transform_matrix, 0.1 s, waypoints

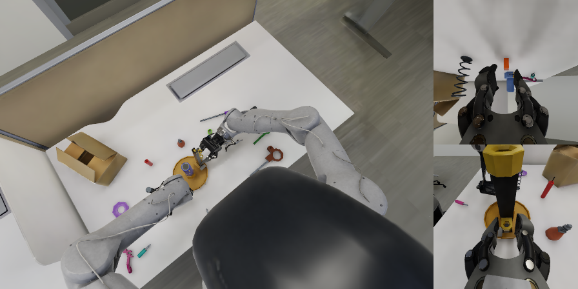R 408 -50 90, -11 96 -25, 99 11 -1, 35. L 340 206 46, 8 48 -87, -99 15 -1, 32. Camera 189 17 1007, 24 -18 -95, -61 -79 0
right matrix: -0.024 0.993 -0.113 0.408 0.252 0.115 0.961 -0.050 0.967 -0.006 -0.253 0.090; gripper: 0.035
left matrix: -0.131 -0.988 0.081 0.340 -0.865 0.154 0.478 0.206 -0.484 -0.007 -0.875 0.046; gripper: 0.032

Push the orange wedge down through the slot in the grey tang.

right matrix: -0.023 0.993 -0.116 0.408 0.251 0.118 0.961 -0.063 0.968 -0.007 -0.252 0.093; gripper: 0.036
left matrix: -0.130 -0.988 0.087 0.340 -0.871 0.156 0.466 0.209 -0.474 -0.015 -0.880 0.041; gripper: 0.031
